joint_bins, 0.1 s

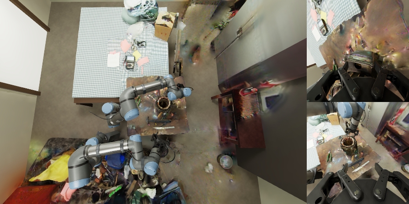R joints -60 -104 -75 -64 119 -45, 595 156 424, 9 61 -78, 99 -14 0, 87. L joints -50 -128 -63 -95 106 -48, 555 572 160, -37 3 -93, 92 -8 -37, 84. Camera 480 245 1391, -5 14 -99, 94 35 0

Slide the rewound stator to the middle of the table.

128 128 128 128 128 128 255 128 128 128 127 128 127 242
